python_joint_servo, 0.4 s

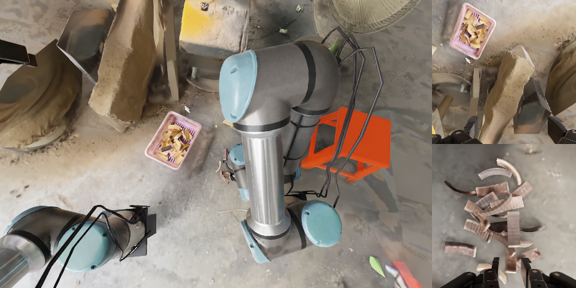R joints 101 -42 156 -204 -90 -81, 228 -126 -364, 0 0 -100, -100 -3 0, 31. L joints 73 -126 111 -103 -82 -15, 375 366 239, 50 -2 -87, 0 100 -2, 88. Camera 80 -1 566, 29 -7 -96, -9 -100 4
right.servo_j([1.763, -0.735, 2.720, -3.560, -1.569, -1.410])
right.gripper.move(0.031)
left.servo_j([1.272, -2.205, 1.936, -1.804, -1.436, -0.264])
left.gripper.move(0.088)

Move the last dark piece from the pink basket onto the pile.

right.servo_j([1.941, -0.751, 2.393, -3.325, -1.405, -1.376])
